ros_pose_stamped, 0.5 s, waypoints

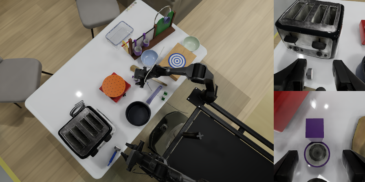R 453 -70 26, 42 26 -87, 53 -85 0, 60. L 203 334 237, 82 21 -53, 21 -98 -7, 36. Camera 216 227 1154, 16 -19 -97, -77 -64 0
right_pose: {position: {x: 0.4528, y: -0.0704, z: 0.0263}, orientation: {x: -0.930, y: -0.264, z: -0.247, w: 0.069}}
right_gripper: {position: 0.0600}
left_pose: {position: {x: 0.2032, y: 0.3340, z: 0.2372}, orientation: {x: -0.872, y: -0.073, z: -0.477, w: 0.083}}
left_gripper: {position: 0.0358}

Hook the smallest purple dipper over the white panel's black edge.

right_pose: {position: {x: 0.4566, y: -0.0665, z: 0.0288}, orientation: {x: -0.927, y: -0.264, z: -0.257, w: 0.071}}
right_gripper: {position: 0.0604}
left_pose: {position: {x: 0.2035, y: 0.3340, z: 0.2374}, orientation: {x: -0.871, y: -0.072, z: -0.478, w: 0.083}}
left_gripper: {position: 0.0357}
